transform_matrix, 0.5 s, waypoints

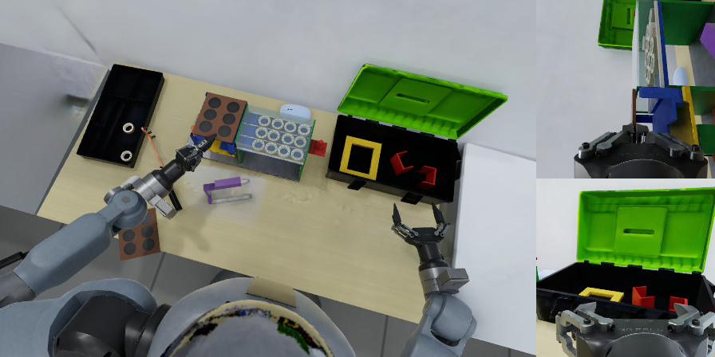R 419 -331 117, 93 27 -26, 28 -96 0, 103. L 447 248 175, 87 -50 -3, -3 -1 -100, 5. Camera 124 8 948, 30 8 -95, 25 -97 0
right matrix: 0.251 0.276 0.928 0.419 0.071 -0.961 0.267 -0.331 0.965 -0.001 -0.261 0.117; gripper: 0.103
left matrix: -0.500 -0.033 0.866 0.447 -0.866 -0.006 -0.500 0.248 0.022 -0.999 -0.025 0.175; gripper: 0.005

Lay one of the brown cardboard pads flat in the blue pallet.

left matrix: -0.493 0.021 0.870 0.448 -0.870 -0.008 -0.493 0.249 -0.003 -1.000 0.022 0.147; gripper: 0.000
